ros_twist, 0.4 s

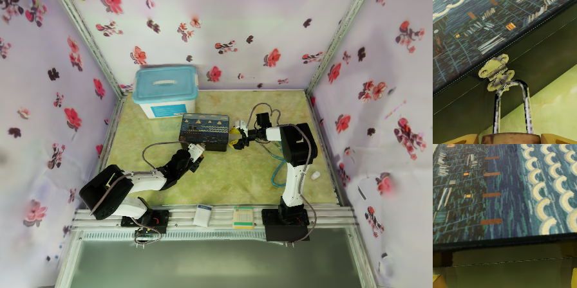R 380 -82 62, 7 94 -33, 100 -8 -4, 63. L 287 82 80, 76 -42 -49, -58 -78 -23, 30. Camera -165 -3 950, 50 -1 -87, -1 -100 0

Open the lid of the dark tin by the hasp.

right_twist: {linear: {x: 0.000, y: 0.000, z: 0.000}, angular: {x: 0.00, y: 0.00, z: 0.00}}
right_gripper: {position: 0.064}
left_twist: {linear: {x: 0.002, y: -0.006, z: 0.006}, angular: {x: 0.37, y: 0.25, z: 0.12}}
left_gripper: {position: 0.027}
